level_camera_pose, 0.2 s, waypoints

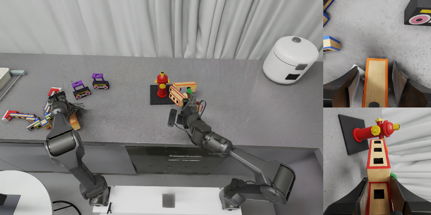R 107 679 470, -14 45 88, 12 -88 46, 31. L -477 851 530, -22 90 38, 88 2 48, 53. Camera 870, 0 83 55, 100 0 0
R527670367486545588512412546031 L381713382478590538588502548053

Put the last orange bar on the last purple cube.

R527670367486545588512412547000 L381712383478590538588501548054
